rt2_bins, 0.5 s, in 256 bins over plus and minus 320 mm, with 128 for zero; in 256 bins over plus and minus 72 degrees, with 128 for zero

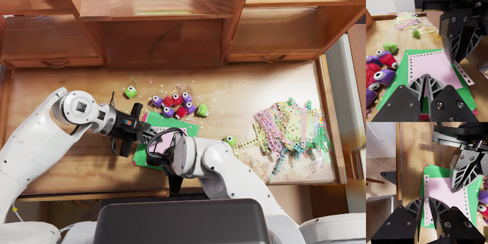R 172 37 35, 4 35 -94, 100 -9 1, 10. L 246 67 17, -21 -73 -65, -96 28 -1, 0. Camera 96 -2 832, 23 -1 -97, -3 -100 0

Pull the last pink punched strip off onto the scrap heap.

0 132 128 124 127 129 128 182 128 128 128 128 128 128 255
